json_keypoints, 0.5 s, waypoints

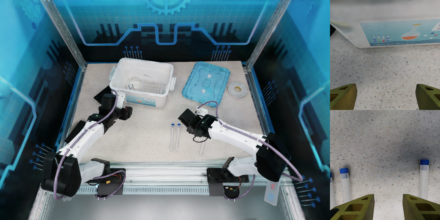R 224 -155 100, 47 -9 -88, -25 -97 -4, 26. L 320 227 132, 68 -16 -71, -23 -97 0, 58. Camera -165 2 959, 50 0 -87, 0 -100 0
{"right": {"points": [167.7, -144.0, 205.7, 229.9, -132.3, 101.1, 218.2, -177.0, 99.4]}, "left": {"points": [238.0, 246.2, 217.2, 310.8, 188.7, 131.6, 329.1, 264.5, 131.8]}}

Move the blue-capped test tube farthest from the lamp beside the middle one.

{"right": {"points": [156.0, -64.2, 209.5, 212.6, -45.5, 102.9, 206.3, -90.6, 101.4]}, "left": {"points": [238.1, 246.2, 217.2, 310.9, 188.8, 131.6, 329.1, 264.4, 131.8]}}
